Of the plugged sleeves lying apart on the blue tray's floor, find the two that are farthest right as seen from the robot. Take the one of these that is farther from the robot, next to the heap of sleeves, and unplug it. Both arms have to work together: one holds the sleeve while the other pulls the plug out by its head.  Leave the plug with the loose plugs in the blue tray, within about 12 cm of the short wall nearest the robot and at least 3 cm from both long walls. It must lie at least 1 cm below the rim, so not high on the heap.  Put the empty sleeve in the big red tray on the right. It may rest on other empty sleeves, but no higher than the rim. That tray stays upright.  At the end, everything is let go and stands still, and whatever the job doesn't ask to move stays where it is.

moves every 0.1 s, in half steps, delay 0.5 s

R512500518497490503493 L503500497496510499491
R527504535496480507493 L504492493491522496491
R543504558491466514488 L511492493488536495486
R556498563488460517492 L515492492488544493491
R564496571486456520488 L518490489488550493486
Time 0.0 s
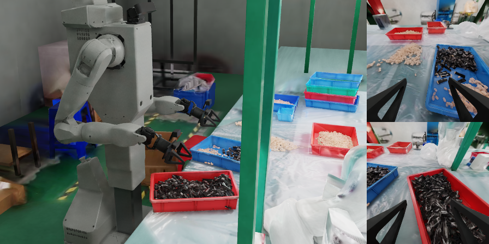C521 R502690635586539468466497406089e355677692 L545689750587537468465501406089e395678801

R568498570487454522493 L518490489490552492492
R569500574487454524488 L520488487490554492487
R570500569486456526492 L522488489491554490491
R573504573485456530488e628504383 L524490490492554492486
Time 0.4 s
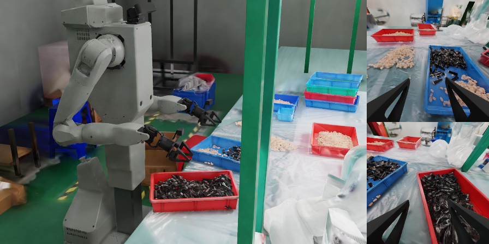C521 R508692647587546484486492401074e357679682 L546689748577532445444495417071e401677811

R578508584486454534493e647522469 L526490490494554491491
R584514593483452541488e678540614 L523488484496554491487
R596516609485456547492e699536652 L525486484496554491491
R603526638487454557487e721522659 L525484486498548492486
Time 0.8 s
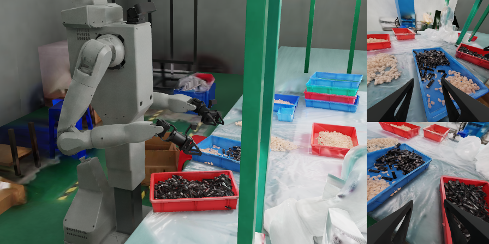C521 R518693661581558504514487402061e367681666 L548689745555525420419491442055e415676825

R582524618491464549492e686510638 L522486490499532494491
R592528624486462555500e702494606 L522486490499532494500
R575514599489472542500e662490591 L510492491499526496500
R580526600488474544500e660478564 L513498485501534496500
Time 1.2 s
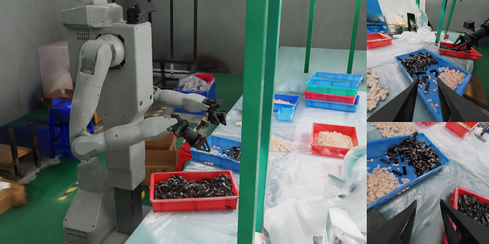C521 R528694672568572516540483410042e387685663 L551688743516519403402494482034e439674834

R580538600486476543500e654470549 L519490485502542491500
R564552579484482537500e623468534 L523486486502542491500
R549558550483488531500e595472528 L528482487504536491500e596474479
R528546522490494519500 L522484489502526493500e576472490
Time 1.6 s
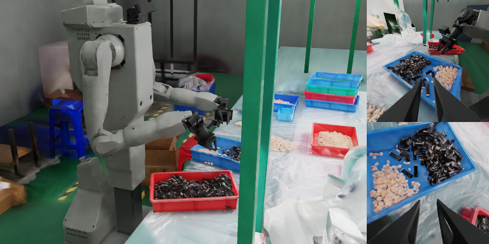C521 R537701686546586522558490419034e409686677 L553688741493519402400495506025e457671835

R512536505493496512500 L517486492502518493500
R501524496496498507500 L509490496499508496500
R501512494e504498509 L501498498
R503500495e502498510 L493502496
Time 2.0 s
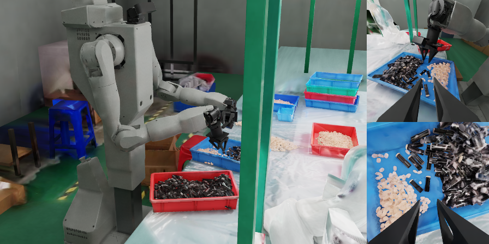C521 R548710702521596518569498427034e429682685 L555687739469522407405498531025e470668832

L492502494
L494502493
L494500493
L494500493
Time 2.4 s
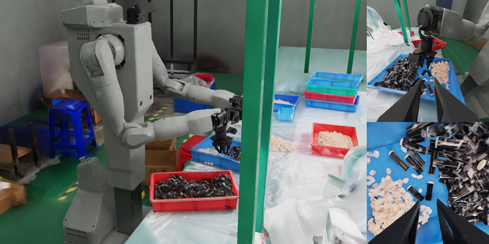C521 R549715703515598515570501428034e434681688 L559685739464524410407500538025e479665830

L494500493
L494500493
L494500493
L497498495
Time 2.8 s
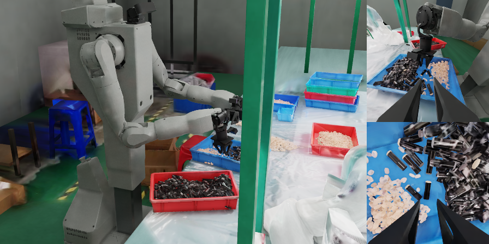C521 R549715702515598515569500428034e435680688 L558685739464524410407500538025e479665831

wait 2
R503512505500500500491
R506520509500500500491
R507524511500500502495
R507516513e504496532
R506512507e501496531
R503512505
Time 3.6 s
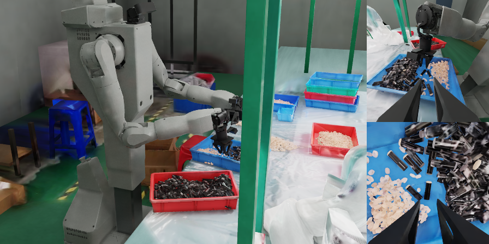C521 R550715702516598515570500428030e435680689 L558686739463524410407500538025e479665830

R498516509
R497520503
R496518501
R499510502
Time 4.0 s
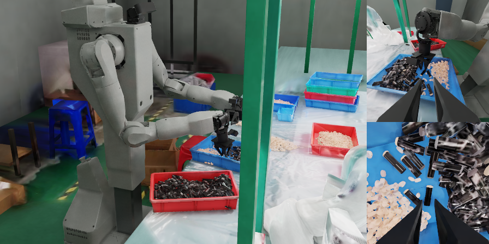C521 R551718703515598515569500428024e436680692 L558686739463524410407500538025e479665830

hold
hold
hold
hold
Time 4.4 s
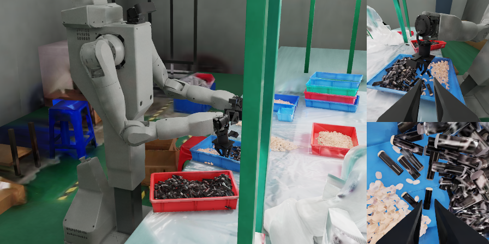C521 R551721704515598515570500429024e435679694 L558686739463524410407500538025e479665830

R500510500
R500520500
R498518500500500500495
R497510503500500500495 Le507490511
R496506501500500500490 Le507490513
R498506499498500500490 L501502504
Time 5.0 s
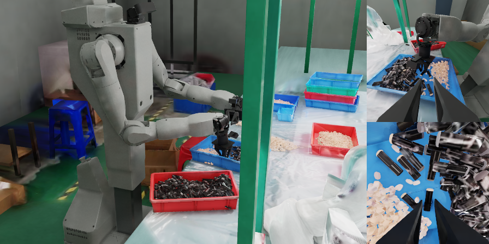C521 R551722704515598515570500428024e435679694 L558686739463524410407500538025e479665831

R498506499498500500492 L508496506
R498506499498500500493 L505498505
R497506497498500500495 L505498503
R497506497498500500495 L503500503
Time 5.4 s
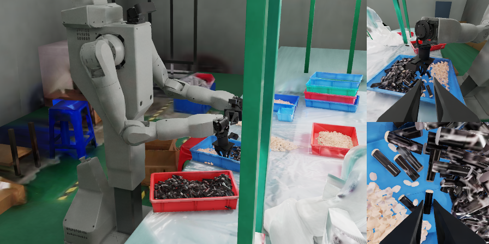C521 R551723704515598515570500428018e435679695 L557686738462522410408499539025e479665831

R498492499503496497505 L499502494
R498478499509492496500 L494504485
R494454501520484491500 L487512464
R494432491525478486500 L477518446e503504489
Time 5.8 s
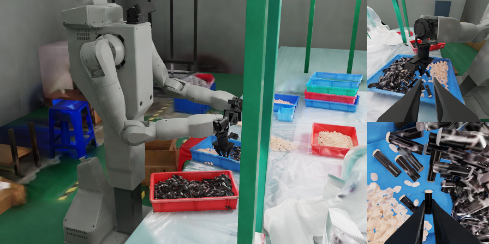C521 R551723705515598516570501428014e435680695 L557686738462523410408499539025e479664832

R487420487526474479500e477514440 L467522430499502502500e502510481
R477420489526472479500e473514424 L467518430
R467432483522470480500 L479512437496500501500
R468440477518474481500 L479512437
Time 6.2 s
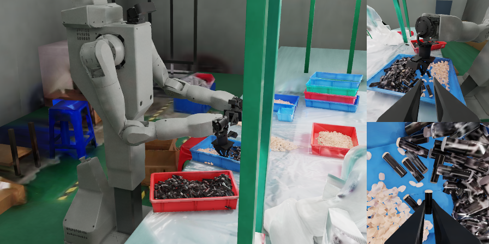C521 R551719707517596524575504434014e434680693 L557687736464524410407500537025e479665831

R472460486513480487500e476506434 L480512451
R474474502510484491500e480504427 L483510465
R484490492501492496500 L494504483
R500498473 L501500496
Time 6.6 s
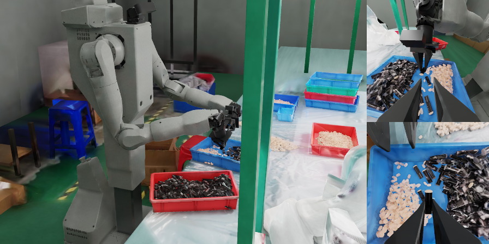C521 R548705707522587545586504449014e430682686 L551692725463522410408499538025e478667828

R505496486
R503494503
R501496504
R502496500
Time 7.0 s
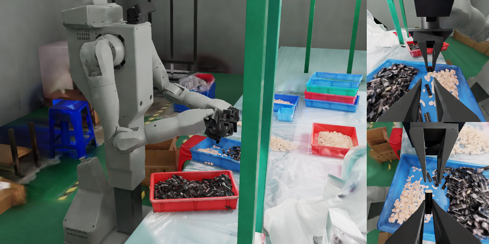C521 R542698706522579557592502462014e426683676 L547694715462521410408499539025e477670823

R502496500
hold
hold
hold
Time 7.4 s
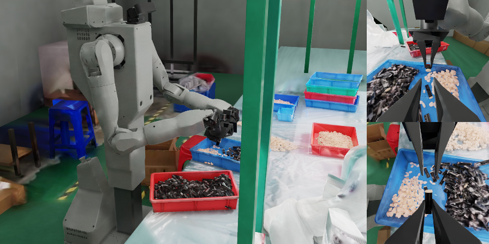C521 R542698704523580555592500461014e425683674 L547694715462521410408499539025e477670822

hold
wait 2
L493500487
L489500478
L486498475
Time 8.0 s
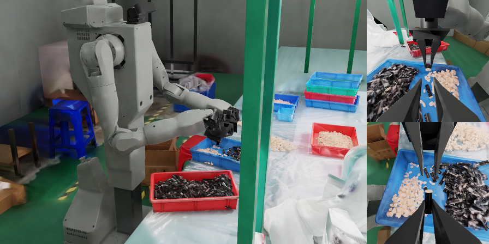C521 R543697704523580555592500460014e426683674 L548694715462521410408499539025e478670822

L486498477
L487500479
L487498480
L490498486
L490500486
L490504484
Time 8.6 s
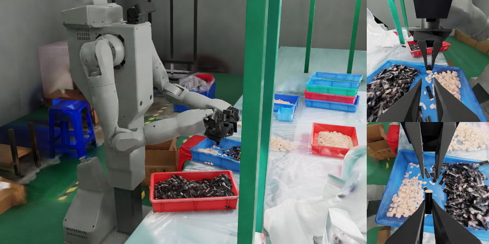C521 R543697704523580555592500460014e426683674 L547694712463522410408500538025e477670822

L490504486
L493502489
L497500495
L497500497
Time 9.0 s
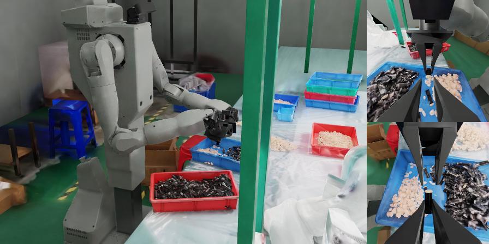C521 R543697704523580555592500460014e426683674 L546693710463522410408500538025e477671821

L497500497
L497500497
L497500497
hold
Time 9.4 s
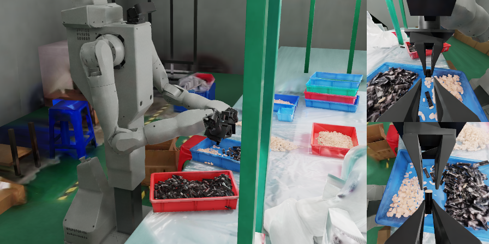C521 R543697704523580555592500460014e426683674 L545694709463522410408500538025e477671820

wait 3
L497502497
L496504493
Re502498475 L497504495498500500495
Re502498475 L499502496498500500495
R498502492 L500500500500500500490
R499502488 L502500501500500500490
R497502497 L502500501500500500491
